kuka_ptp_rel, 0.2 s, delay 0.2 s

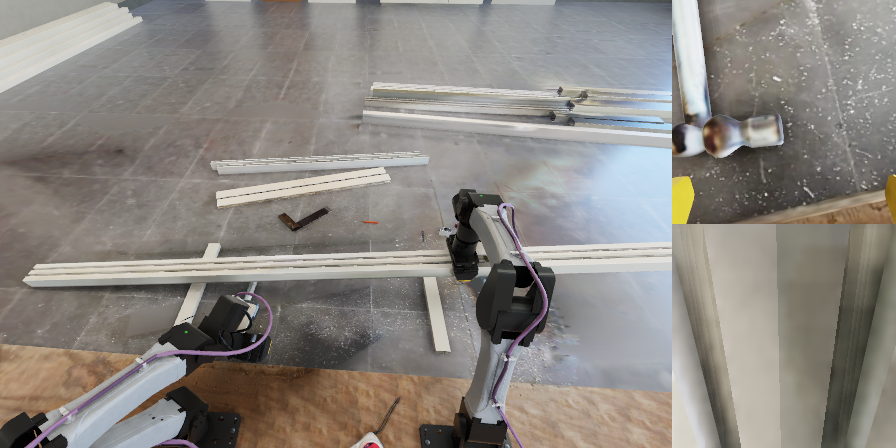R joints -3 119 111 -81 7 87, 403 -347 132, 2 -12 -99, -100 -1 -2, 64. L joints -28 52 27 -39 -6 -13, 194 228 60, 44 -11 -89, -23 -97 1, 92. Camera -123 -26 845, 69 4 -73, 5 -100 0

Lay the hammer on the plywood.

R: PTP_REL {A1 -0.01, A2 -0.03, A3 -0.10, A4 0.06, A5 0.00, A6 -0.11}
R: GRIP(22.6)
L: PTP_REL {A1 4.79, A2 0.82, A3 -1.00, A4 2.02, A5 1.46, A6 2.35}
L: GRIP(92.7)
